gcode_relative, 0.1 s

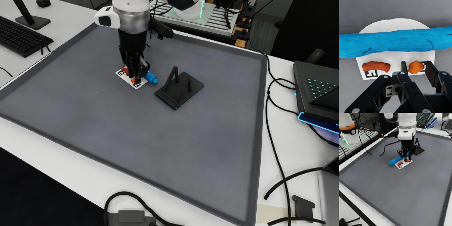R 576 26 20, 12 -6 -99, 42 91 0, 35. Camera 903 304 414, -52 -23 -83, -43 90 2

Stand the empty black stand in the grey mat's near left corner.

G91 G1 X-1.1 Y7.2 Z14.7 A-0.1 B0.3 C0.5 S34.0
